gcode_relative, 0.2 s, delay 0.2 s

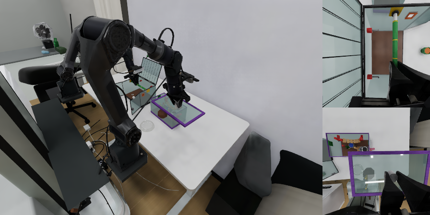R 281 -283 254, 24 -2 -97, -7 -100 0, 22. L 397 208 115, 2 -36 -93, -100 -1 -2, 11. Camera -149 -625 653, 55 57 -61, 72 -69 0

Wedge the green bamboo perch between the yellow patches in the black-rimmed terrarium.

T1 G91 G1 X0.0 Y0.0 Z0.0 A0.0 B0.0 C0.0 S0.0
T2 G91 G1 X0.2 Y1.9 Z0.1 A0.0 B0.0 C0.0 S0.0
